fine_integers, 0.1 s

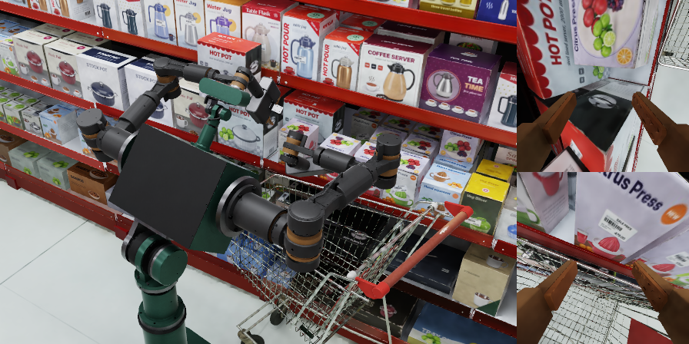R 678 -105 116, 80 4 -60, 31 -88 36, 50. L 734 153 221, 58 -1 -81, -81 -10 -58, 51. Base. Head 0 30. Camera -733 -980 1237, 64 52 -56, 64 -77 0
67764,-10484,11607,25691,6762,13062,4996,73359,15308,22069,-19667,17937,-6421,5105,0,0,0,-2,5209

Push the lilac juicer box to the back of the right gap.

67867,-9825,11810,26430,4815,14314,5016,73352,15316,22065,-19670,17937,-6419,4957,1,1,-1,1,5210
